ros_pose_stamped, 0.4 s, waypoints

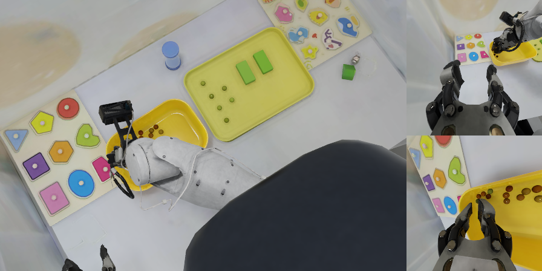R 423 112 42, 43 28 -86, -21 -89 -40, 12. L 245 260 185, 92 -17 -34, -18 -98 0, 54. Camera 191 24 1025, 16 -10 -98, -55 -84 0
right_pose: {position: {x: 0.4229, y: 0.1124, z: 0.0421}, orientation: {x: -0.952, y: 0.149, z: -0.196, w: 0.180}}
right_gripper: {position: 0.0123}
left_pose: {position: {x: 0.2450, y: 0.2598, z: 0.1851}, orientation: {x: 0.815, y: -0.075, z: 0.572, w: 0.053}}
left_gripper: {position: 0.0541}

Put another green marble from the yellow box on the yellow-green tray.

right_pose: {position: {x: 0.4213, y: 0.1123, z: 0.0189}, orientation: {x: -0.952, y: 0.152, z: -0.192, w: 0.181}}
right_gripper: {position: 0.0125}
left_pose: {position: {x: 0.2451, y: 0.2598, z: 0.1852}, orientation: {x: 0.815, y: -0.075, z: 0.572, w: 0.053}}
left_gripper: {position: 0.0546}
